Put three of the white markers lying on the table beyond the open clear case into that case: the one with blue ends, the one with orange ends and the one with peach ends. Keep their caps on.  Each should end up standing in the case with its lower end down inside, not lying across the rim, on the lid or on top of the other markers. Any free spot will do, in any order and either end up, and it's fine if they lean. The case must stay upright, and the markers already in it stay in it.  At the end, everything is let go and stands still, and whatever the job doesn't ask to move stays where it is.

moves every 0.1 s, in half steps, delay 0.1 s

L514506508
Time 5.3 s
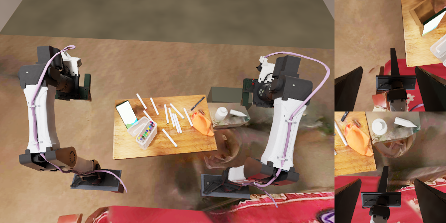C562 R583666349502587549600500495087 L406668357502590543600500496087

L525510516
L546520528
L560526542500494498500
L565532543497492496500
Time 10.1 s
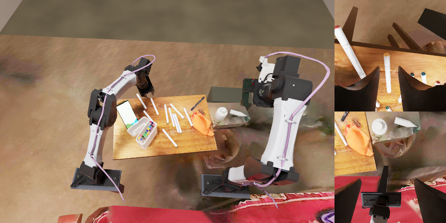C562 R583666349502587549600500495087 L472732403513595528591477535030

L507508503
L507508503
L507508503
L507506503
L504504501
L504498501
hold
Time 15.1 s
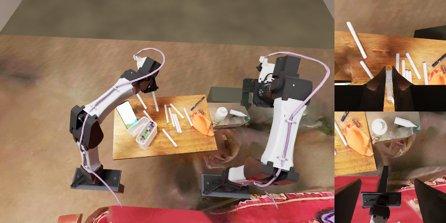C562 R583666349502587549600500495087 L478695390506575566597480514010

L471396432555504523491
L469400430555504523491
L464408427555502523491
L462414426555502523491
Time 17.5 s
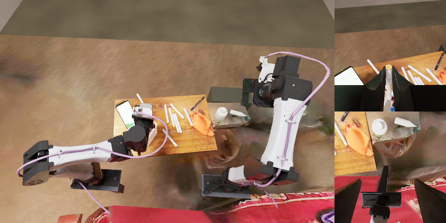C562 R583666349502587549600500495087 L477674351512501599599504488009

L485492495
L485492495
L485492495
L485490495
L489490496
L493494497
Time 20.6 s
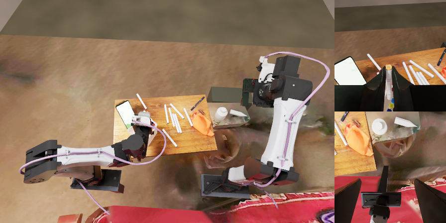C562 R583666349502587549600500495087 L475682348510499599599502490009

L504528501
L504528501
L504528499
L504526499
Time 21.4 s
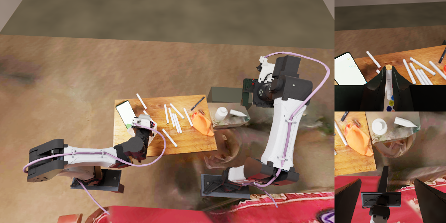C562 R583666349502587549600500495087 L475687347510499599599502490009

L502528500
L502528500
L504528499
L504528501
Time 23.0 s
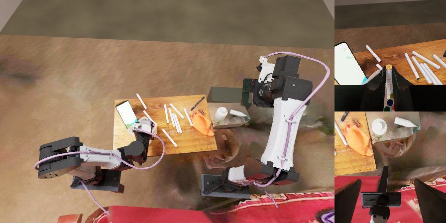C562 R583666349502587549600500495087 L474697347510499599599503490009

L502526500
L502528500
L504528501
L504528501
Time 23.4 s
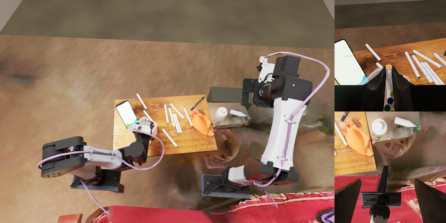C562 R583666349502587549600500495087 L474699347510499599599503490009

L504528499
L502528500
L502528500
L502522500
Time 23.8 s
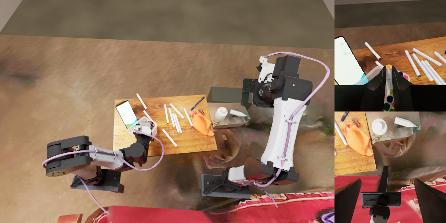C562 R583666349502587549600500495087 L474701347510499599599503490009

L502516500
L504514499
L504514499
L502514502
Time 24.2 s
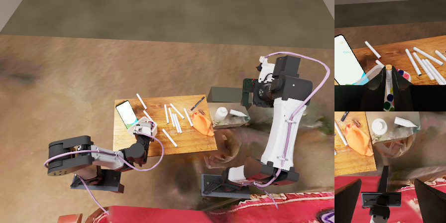C562 R583666349502587549600500495087 L474702347510499599599503490009

L502512502
L502512502
L504512501
L502512502
L502512502
L502512502
L502512502
L502512502
L502510502
L502506502
L502504500
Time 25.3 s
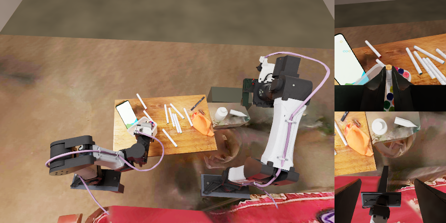C562 R583666349502587549600500495087 L474703347510500599599505490009

hold
hold
hold
hold
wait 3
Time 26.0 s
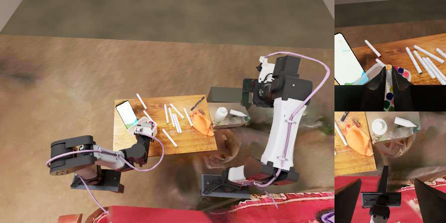C562 R583666349502587549600500495087 L474704347510500599599505490009

hold
R487506506 L500500502500500500514
R474510511 L500500500500500502513
R449520521 L507482503501500494511
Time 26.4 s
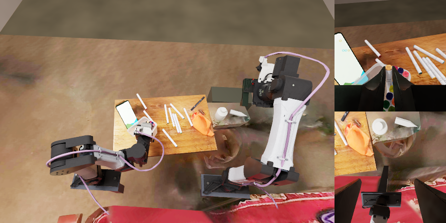C562 R582666350502587548600501496087 L474704347510500599599504490016

R436526526 L513464504504500487500
R433528524498504500500 L519450505505500483500
R433528524498506500489 L515434505505500483505
R434530528498506500489 L509424504505500485505
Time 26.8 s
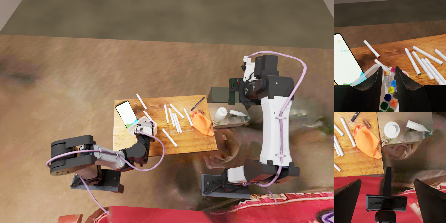C562 R569670354499588548600501500083 L475702347510499599599502490023

R430536531496506499493 L503420504504500487500
R455530522496508499500 L503436504503500491500
R453530523496506499490 L495432505499502492517
R448532526496506499490 L487426504495504493517
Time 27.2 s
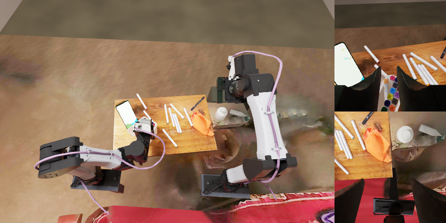C562 R560674358499588547600501501075 L475696347510500599599503490029

R431540533496502499494 L483406505495508485509
R454534525 L493416507498508478500
R455532522496504499488 L489428506492510481516
R448532526498502498488 L481438506486514490516
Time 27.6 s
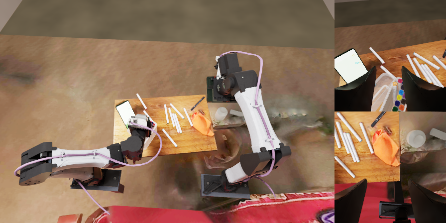C562 R550679362498590545600501503065 L471688347512505599599506488045

R431540533496500499494 L472424505483516487509
R450532525 L489424506489514475500
R452528527500502500489 L485434505488516478515
R445522532504502501488 L472448503484518489515
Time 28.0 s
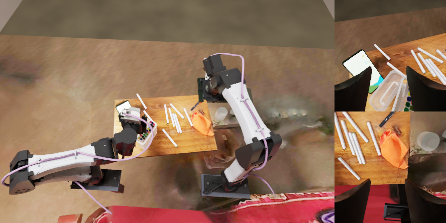C562 R540686366498591540600500505052 L464682347516517597598507483063

R431530535502498500493 L460442501482518491508
R448524528 L482438499491516483500
R449522532502500502487 L481446497491518485512
R446518538504500501487 L467460498488518492512
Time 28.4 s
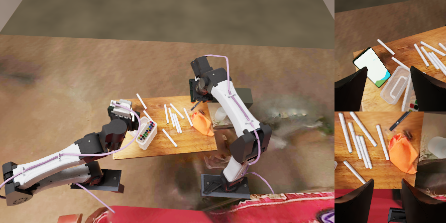C562 R532693369497593538600500508040 L457679348520526594597506477076

R431528543502498502492 L453456498487518494507
R447524530 L473450497492518491500
R448528530502500502492 L477454494495522493500
R445526534505498503492 L466462492494522499500
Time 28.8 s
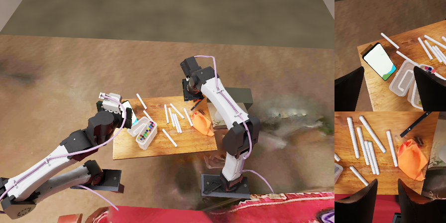C562 R524699372496593535599500510031 L449677349522534591597503476083

R434536540503496504495 L452462493492522501500
R448530528 L474456491500522498500
R450536527500498502500 L478458490504522497500
R445536532501496504500 L468466490502520498500
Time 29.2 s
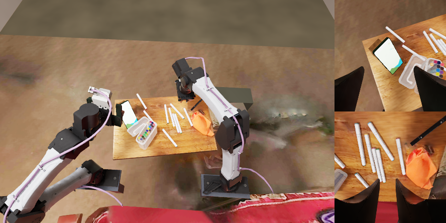C562 R516707376496594533599500513026 L440676349525542587596501472083

R435546536501494504500 L450466491504518499500
R449538523499494504500 L474462491508520499500
R451544521497494505500 L504462487510522500500
R450544525499492506500 L516466487510520500500
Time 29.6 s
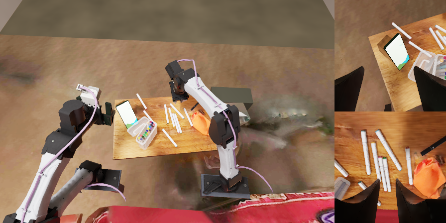C562 R510714380495595531599500515026 L432676350525544586596499472083

R447554530499490506500 L510468490508514501500
R455548518497492505500 L506468491508510501500
R464542515497492505500 L503468491510508500500
R468532516499490504500 L501468494510506500500
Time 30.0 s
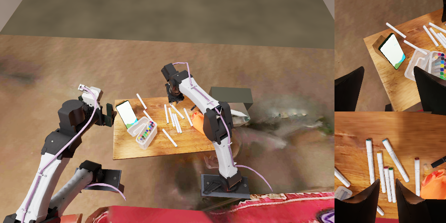C562 R506724383494596528598501518026 L434675349530544585594498467083

R472528515501490506500 L499470494508506501500
R474528513499492504500 L499470494508504501500
R477526508499492504500 L499470494510504500500
R481526508498492502500 L499468494510504500500
